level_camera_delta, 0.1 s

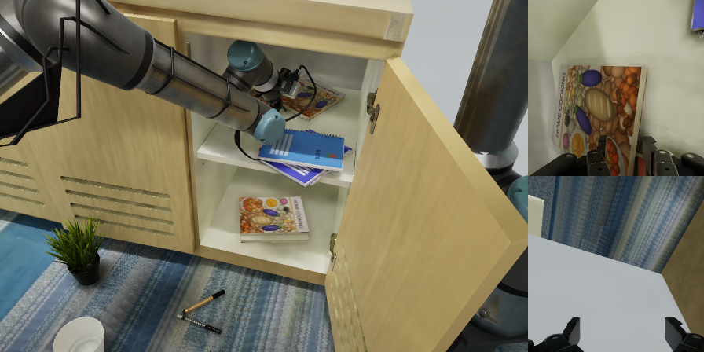R 764 136 783, -3 88 47, -100 1 -9, 88. L 99 526 1010, 40 68 61, -38 73 -57, 41. Camera 1006, 4 63 78, 100 -6 0

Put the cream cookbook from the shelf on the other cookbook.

L502503501500500500499
